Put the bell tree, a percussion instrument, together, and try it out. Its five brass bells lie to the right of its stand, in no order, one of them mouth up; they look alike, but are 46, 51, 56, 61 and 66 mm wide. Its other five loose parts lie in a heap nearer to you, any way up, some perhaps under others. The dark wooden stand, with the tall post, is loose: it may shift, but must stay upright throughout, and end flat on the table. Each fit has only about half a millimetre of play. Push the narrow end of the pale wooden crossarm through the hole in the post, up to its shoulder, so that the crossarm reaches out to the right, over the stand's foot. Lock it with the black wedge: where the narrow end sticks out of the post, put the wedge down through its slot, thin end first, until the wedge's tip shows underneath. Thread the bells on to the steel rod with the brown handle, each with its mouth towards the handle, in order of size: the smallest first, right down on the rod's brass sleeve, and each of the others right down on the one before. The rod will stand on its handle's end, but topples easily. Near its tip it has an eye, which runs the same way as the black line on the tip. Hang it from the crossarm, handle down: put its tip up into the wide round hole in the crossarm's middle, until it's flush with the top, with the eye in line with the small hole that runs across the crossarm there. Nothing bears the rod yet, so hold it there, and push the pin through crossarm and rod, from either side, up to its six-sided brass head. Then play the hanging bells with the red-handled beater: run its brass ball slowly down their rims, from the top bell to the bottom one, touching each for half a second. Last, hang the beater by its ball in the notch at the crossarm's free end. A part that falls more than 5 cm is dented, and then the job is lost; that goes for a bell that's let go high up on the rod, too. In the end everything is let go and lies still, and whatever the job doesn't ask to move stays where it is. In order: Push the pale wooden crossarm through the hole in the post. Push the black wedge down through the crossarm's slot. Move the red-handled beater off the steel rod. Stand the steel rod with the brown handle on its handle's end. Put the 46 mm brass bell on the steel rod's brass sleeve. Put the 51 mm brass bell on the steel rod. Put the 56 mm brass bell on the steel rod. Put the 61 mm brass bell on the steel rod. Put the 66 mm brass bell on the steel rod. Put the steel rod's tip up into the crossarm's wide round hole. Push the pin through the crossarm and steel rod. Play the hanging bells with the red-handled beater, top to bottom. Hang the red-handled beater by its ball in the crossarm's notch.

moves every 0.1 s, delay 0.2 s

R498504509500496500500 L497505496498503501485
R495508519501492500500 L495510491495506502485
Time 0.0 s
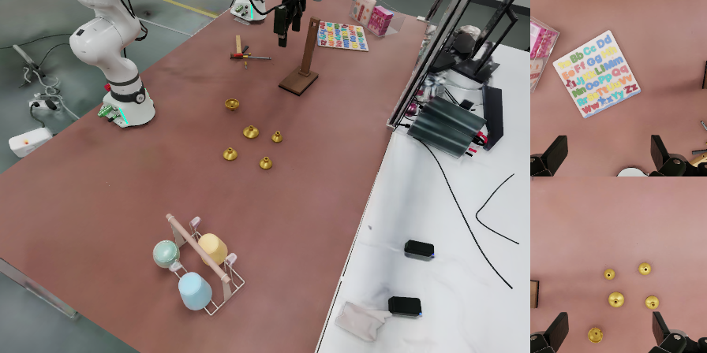C553 R521605447508600501455505411089e402552477 L616592658495600508447504416089e517548707

R492513532501486500500 L491517485492510503487
R489516541501482499500 L488523480489513504500
R486515544502482499500 L486523480488513504500
R482514547502481498500 L483523481487514504500
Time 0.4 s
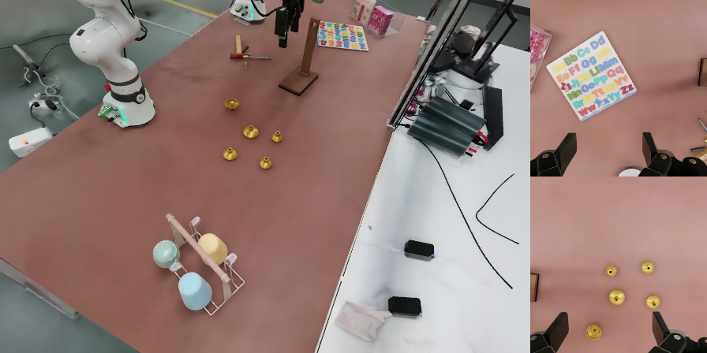C553 R521609453506600502464504407089e402552478 L615595654493600503441498419075e517548707

R480513547503481498500 L481522482486514504500
R480512545503481497500 L481520484486514504500
R479513545503481497500 L481520485486514504500
R480514546503481497500 L481520484486514503500
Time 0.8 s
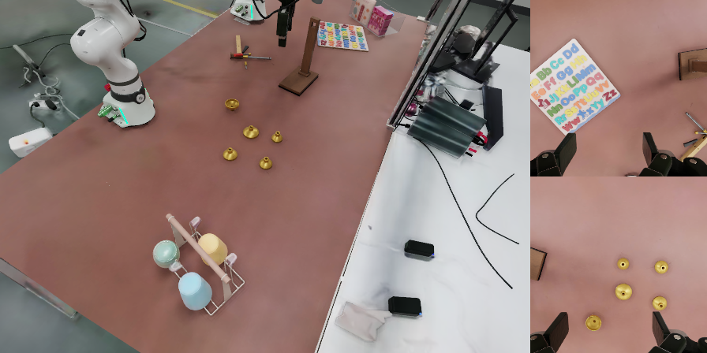C553 R518615466505600504482505402089e399551481 L612603647487599493431486429075e516547707

R480514544503482498500 L482519484486513503500
R481514545503481497500 L482519483486513502500
R481514546503481497500 L482520483485513502500
R482513544503481497500 L483519484485512501500
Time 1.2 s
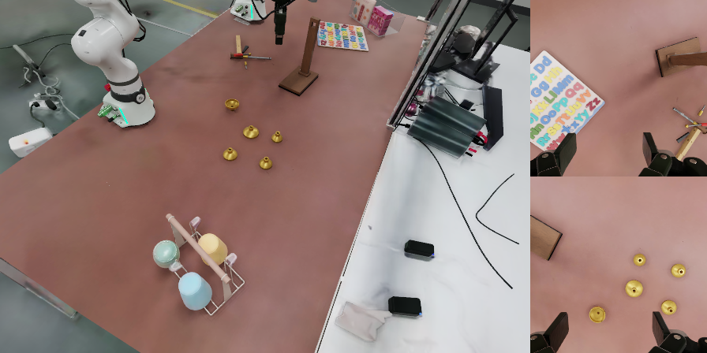C553 R515620479504600507501507400089e395550484 L608610642481597484423475441075e515547708

R481514544503481497500 L483519484485512501500
R481514545503481497500 L482519484485512501500
R482513543503482496500 L483518484485512500500
R481513544503482496500 L483518483484512500500
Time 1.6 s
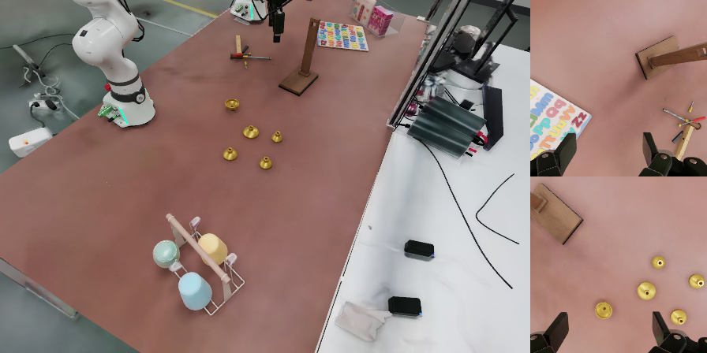C553 R512625492503599510520509402089e392549486 L604617636475593474417466456075e515547708

R481513544504481496500 L482518482484512500500
R481512542504482496500 L483517483484511500500
R482512542504481496500 L483518482484511499500
R482513543504481496500 L484519481484511498500
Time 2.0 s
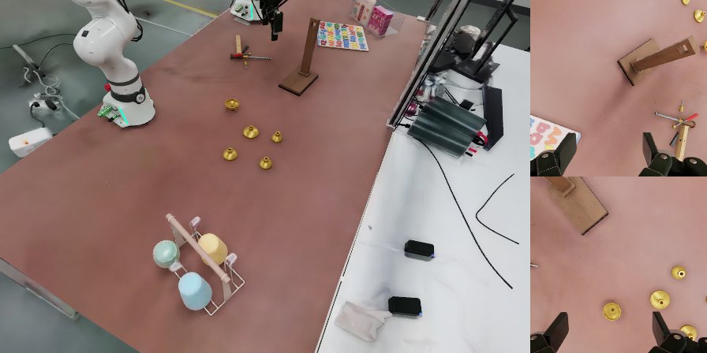C553 R508630505502599512538510408089e390549488 L600624630470589465413459471075e515547708

R482512541504482496500 L485519481484511498500
R482513542504482496500 L485520479484511498500
R482513543504481496500 L485521477484511498500
R483512541504482496500 L486521477484510498500
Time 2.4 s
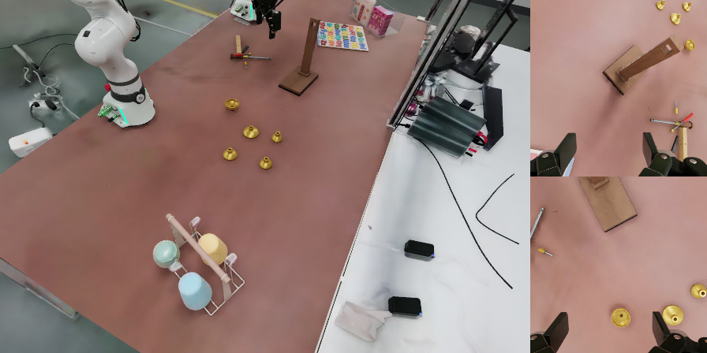C553 R505636518501599515555512417089e389549490 L596630625466583456411457488075e515547708

R483512542504482495500 L487522476484510498500
R484513543504481495500 L487523475483510497500
R484512541504482496500 L488521476484510497500
R485513542504482496500 L488522476483509497500
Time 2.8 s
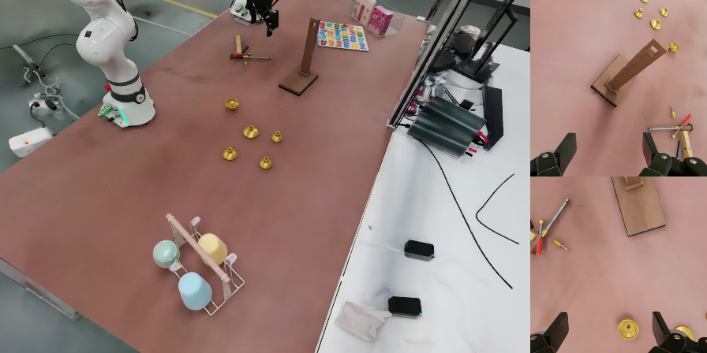C553 R502641530501598517570512429089e389549491 L592637620461576448410457504075e517548707

R486514543505482496500 L488522475483509497500
R488515542505482496500 L489521476483508497500
R488517544505482496500 L488522476483508496500
R489518545505481496500 L488522476483508496500
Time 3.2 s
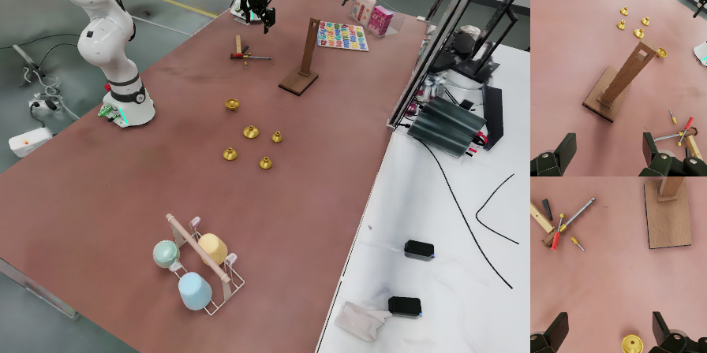C553 R497645542501598520582511444089e388549493 L588644613457568440410460520075e521549705

R490518544505482497500 L488521477483507495500
R490518545505482497500 L489522476483507495500
R491519546505481497500 L489522476482506495500
R491518545506482497500 L489521477483506495500
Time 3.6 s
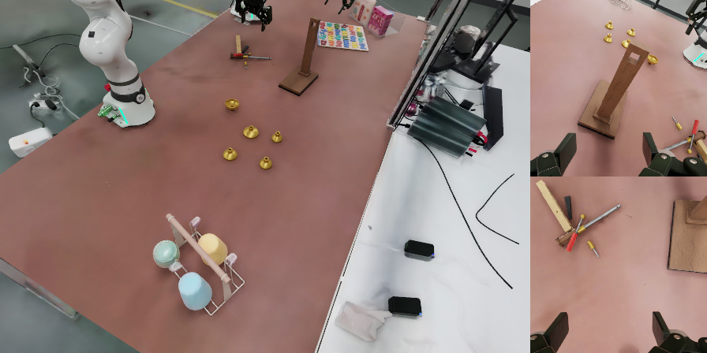C553 R494650555500598522591509460089e390549494 L584651607454559434411468533075e525551702

R491518546506482496500 L489522476483506495500
R490518547506482496500 L489522476483505495500
R490517545505482496500 L490521477483505495500
R490516544505483497500 L490521478483504495500
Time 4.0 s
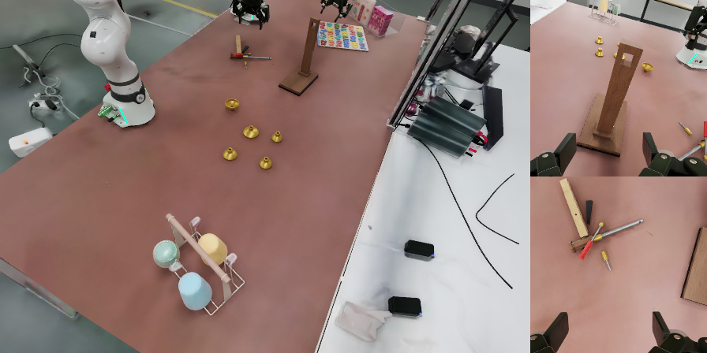C553 R491655567500597525597506478089e394550496 L580657601451549428413478544075e530554699

R492514540505484497500 L491519480484504495500
R495512535504486497500 L493515482486503496500
R498509530504488498500 L495511484488503496500
R500507526504490498500 L497506486489502497500
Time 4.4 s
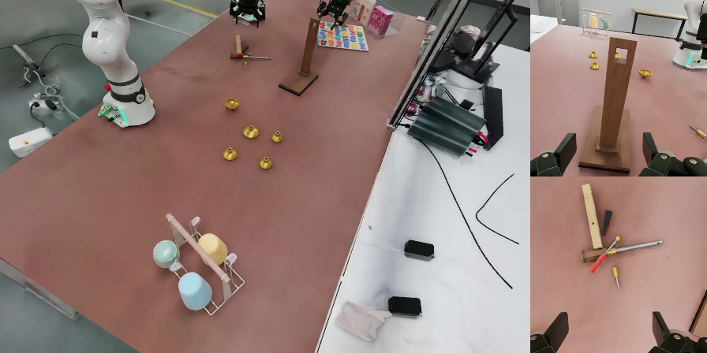C553 R487660578498596527600504493089e398551498 L577665596449541425415488551075e536558697

R501504522503491498500 L499503487490501498500
R502503519503492498500 L501500488491501498500
R502502518502493498500 L501499489492501499500
R503502517502494498500 L502498489493501499500
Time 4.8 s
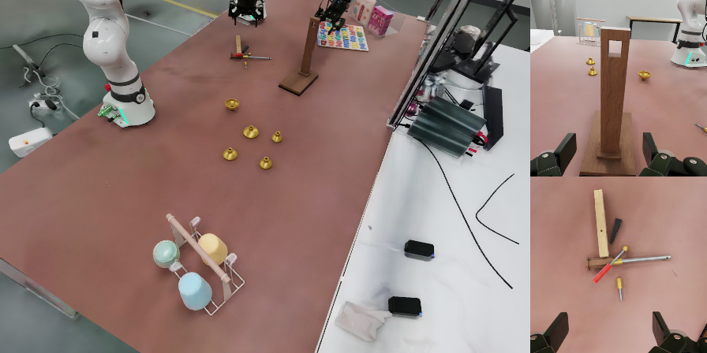C553 R486663584497596529600502502089e401552499 L575668594448537423416494554075e539560695

R503502516502494498500 L502498489493501499500
R503502515502494498500 L501499490493501499500
R503502513501495498500 L501498491493500500500
R504501511501496499500 L502497492494500500500
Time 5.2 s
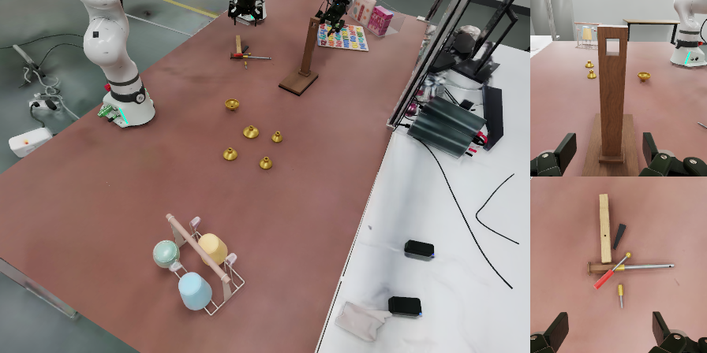C553 R485664587497595530600501506089e402553499 L574669593447535423417497556075e540562694

R505500508501497499500 L503496493495499500500
R506499507501497498500 L504494494495499500500
R506499506 L503494494496499500500
R505498505 L503494494496499500500
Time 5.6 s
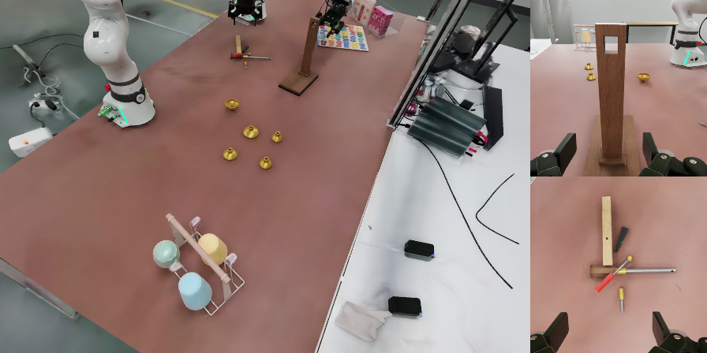C553 R485664588496595531600501507089e403553500 L574670592447534423417498556075e541563694

R504499504 L503495496497500501500
R503500503 L502497497
R502500502 L502499499
hold
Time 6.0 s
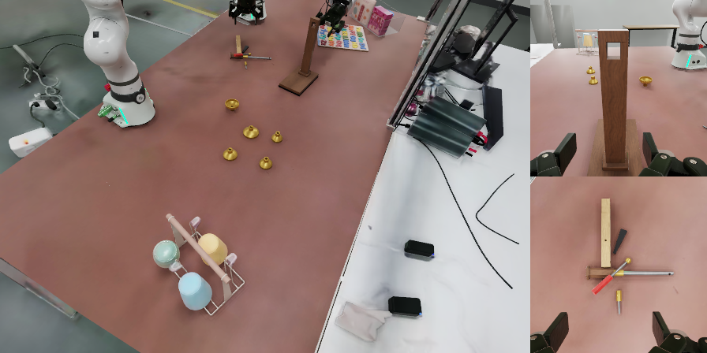C553 R486664589497595531600500509089e404554500 L574668591447532421417499556075e542563694

hold
hold
hold
hold
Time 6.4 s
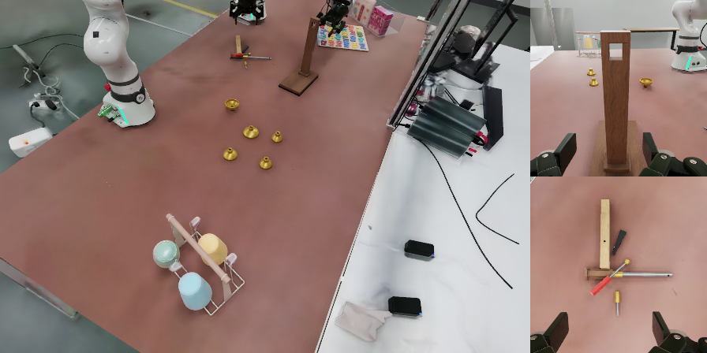C553 R486664590497595531600500510089e404554500 L575669590447531421417499556075e543563694

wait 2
R497506507500501501465 L494502494
R495512515500501501465 L490504488
R493521527501501501465 L484507480
R491528536501502501481 L480512475501499499500
R491532541502502502500 L478516472
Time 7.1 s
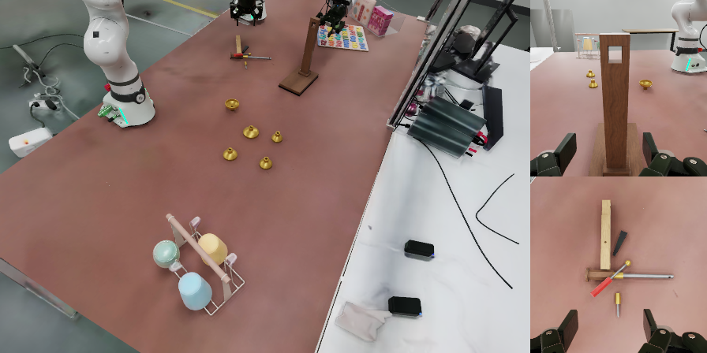C553 R485666592497595531599499511056e406555501 L573668588446529421417499556075e542564693

R494524531501502502500 L483514480
R495524530501502502500 L485514483
R496524531501503502500 L488513485
R495526535502503502500 L488513483502499498500
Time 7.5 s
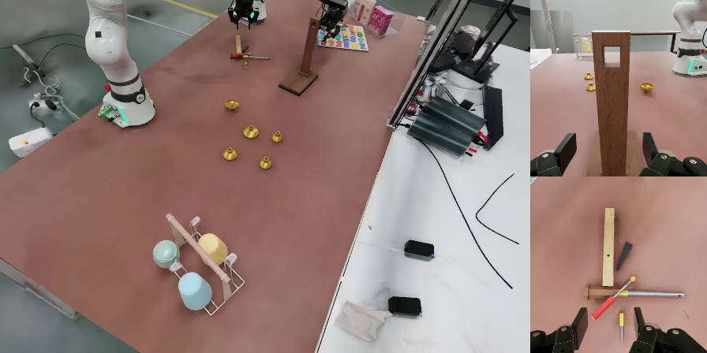C553 R482674602497594533599500512054e412559504 L567670581446529421417499556075e542565690

R496520528501503502500 L491511487
R496523529501503502500 L491512485
R497524530501503501500 L491512484
R496528535501504501500 L491513481
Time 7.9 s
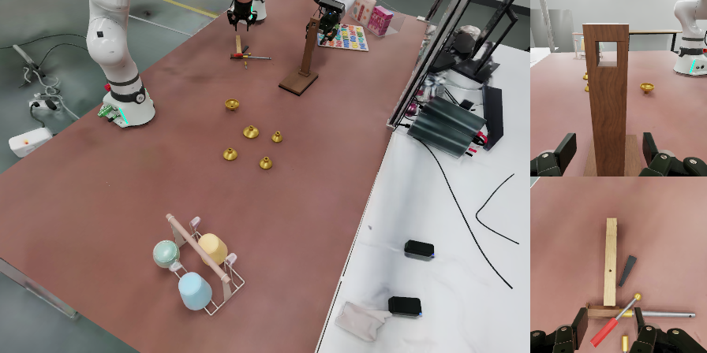C553 R480681611495594535599500512054e418563508 L563672577446530421417499556075e542566688

R496522527500503501500 L493511485
R496523527500503501500 L495510487
R498521526500503501500 L497509491
R499520525501503501500 L498508492
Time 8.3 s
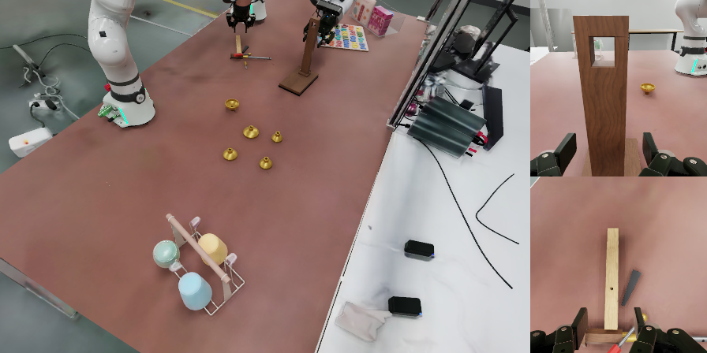C553 R477688620495593536599501512054e423568513 L560674573446530421417499556075e542566686

R499519523501503501500 L499508493
R499517520500503501500 L498508493
R501512513499503500500 L499508494
R501509511499503500500 L500507495
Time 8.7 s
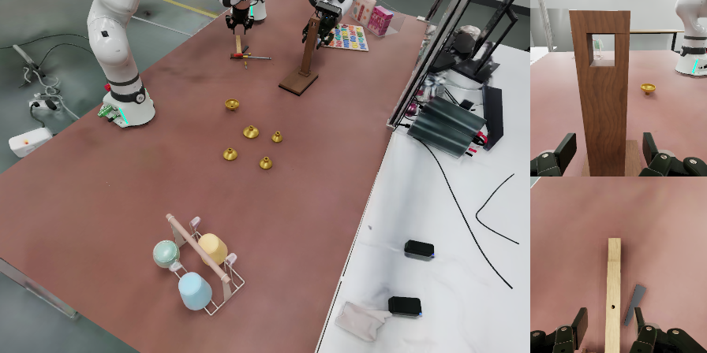C553 R476693627494593537599501512054e426573517 L560674572446530421417499556075e542567686

R501507509500503500500 L500507496
R501506508500503500500 L501506497
R501507508500503500500 L501506497
R501507508499503500500 L500505497
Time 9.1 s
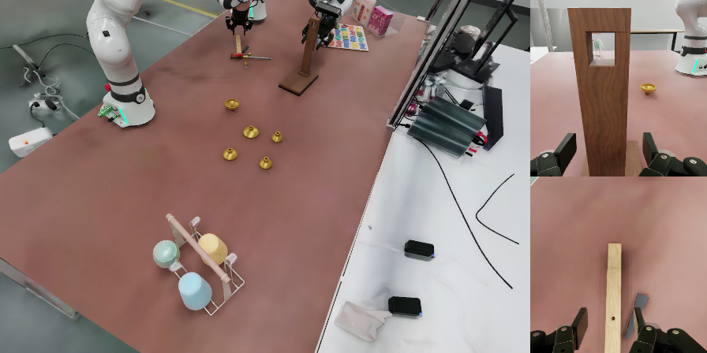C553 R475695630494592538599501512054e427575520 L560675571447530421417499556075e542567685

R501508509499503500500 L500504498
R501507508499503500500 L500502499
R501506506499503500500
R502504503499503500500
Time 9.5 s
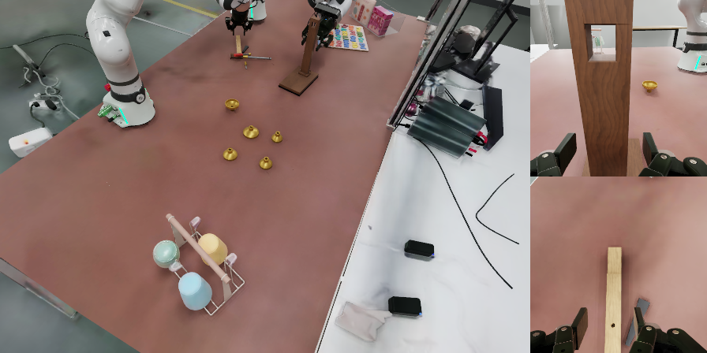C553 R475697632494592538599501512054e428577521 L559676570447531421417500556075e542567685

R502502501499503500500
R502501500499503500500
R502501500499503500500 L501500501500500500460
L500500501500500500460
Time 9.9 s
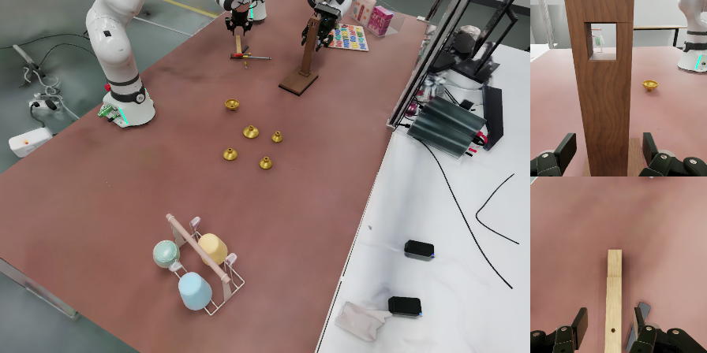C553 R475698633494592538599501511054e428578522 L560676570447532421417500555075e542568684

L500500501499500500460
L499499500499500500460
L499499500500500500460
L499499500500500500460
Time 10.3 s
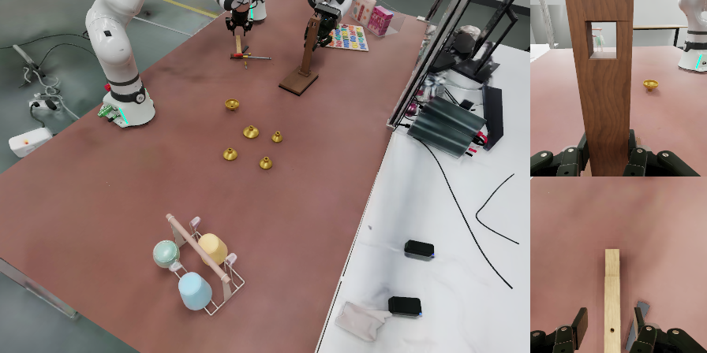C553 R475698633495593537600501509054e427578523 L560676570448532421417500555041e542568684

L499499500500500500460
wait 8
R499506501
R498513503
R498519505
R498523507
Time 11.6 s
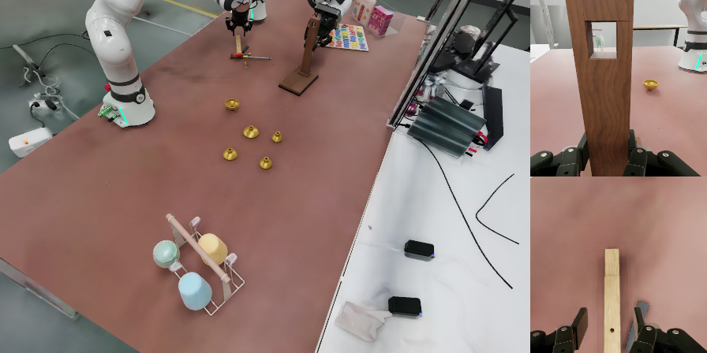C553 R475698633495593537600501509054e428578523 L560676570448532421417500555041e542568684

R499522507
R500518507
R501513506
R502509505
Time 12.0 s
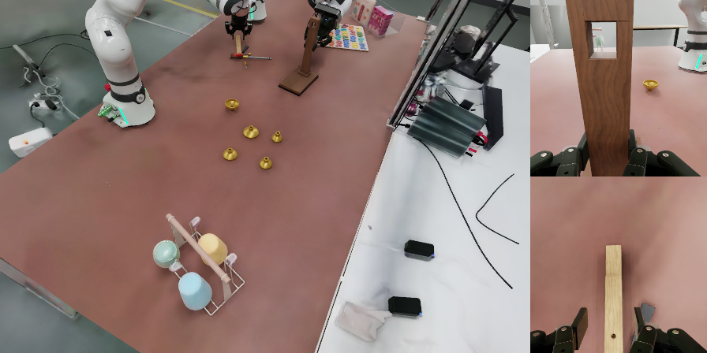C553 R474705634495593537600502509054e429581525 L560676570448532421417500555041e542568684

R502507505
R501506504
R501507504
R501508504
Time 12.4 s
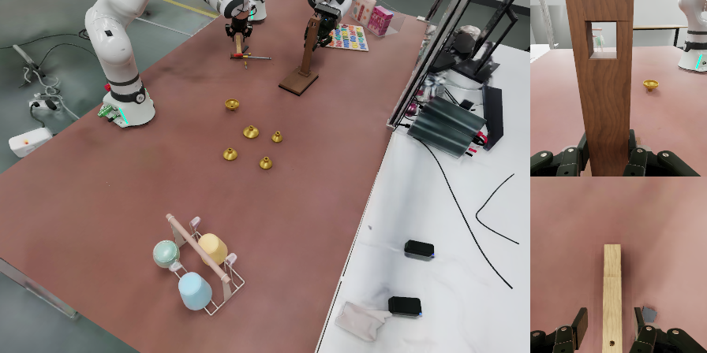C553 R475707635495593537600502509054e430583526 L560676570448532421417500555041e542568684

R501508504
R501509504
R501509504
R500508504
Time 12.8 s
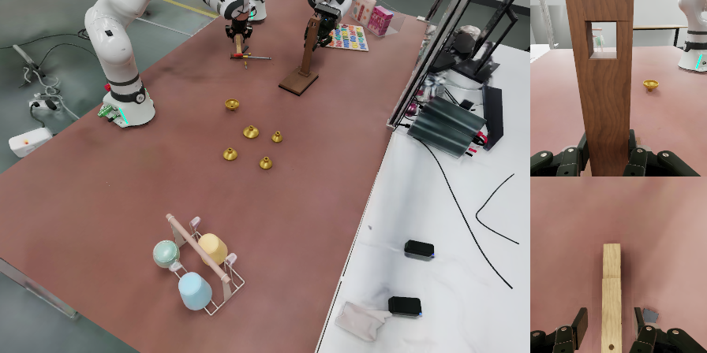C553 R475709635495593537600502509054e431585527 L560676570448532421417500555041e542568684

R501507504
R501505504
R501503503
R501502503
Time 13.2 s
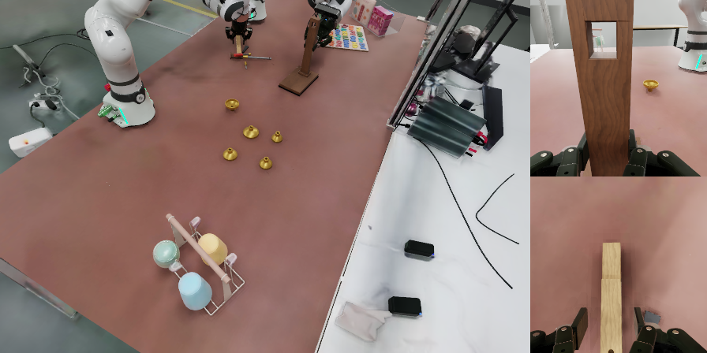C553 R474711636495593537600502509054e431586528 L560676570448532421417500555041e542568684

R501501502501501500460
R501501502501501500460
R501501501501501500460
R500501501500500500463
